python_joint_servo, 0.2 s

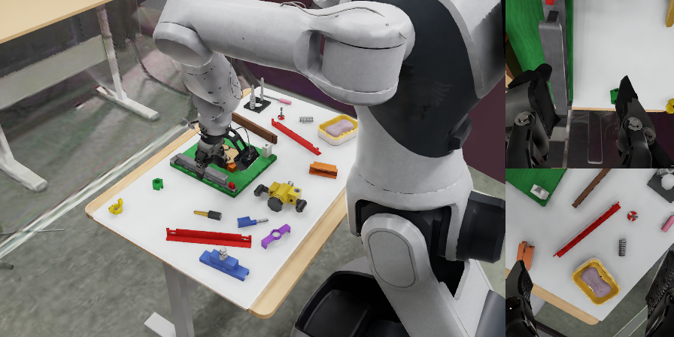R joints -72 -37 77 -127 -34 4 86, 369 -237 263, 35 24 -91, 57 -82 0, 109. L joints -10 -80 52 -83 103 -35 3, 422 115 80, 19 0 -98, -8 100 -1, 54. Camera -219 846 883, 43 -64 -64, -83 -56 0
right.servo_j([-1.261, -0.649, 1.352, -2.218, -0.595, 0.073, 1.506])
right.gripper.move(0.109)
left.servo_j([-0.172, -1.390, 0.901, -1.453, 1.794, -0.607, 0.048])
left.gripper.move(0.054)

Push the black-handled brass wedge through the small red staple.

left.servo_j([-0.174, -1.335, 0.900, -1.517, 1.758, -0.617, 0.029])
left.gripper.move(0.055)
